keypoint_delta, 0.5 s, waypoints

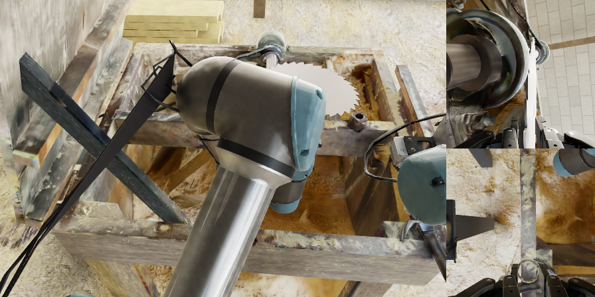R 332 573 348, 0 100 1, 11 -1 99, 29. L 203 703 770, 22 31 93, 19 -94 27, 24. Camera 753, -3 75 66, 100 4 0

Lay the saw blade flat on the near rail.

R500500500501499511499500489 L498521504504465499510453515
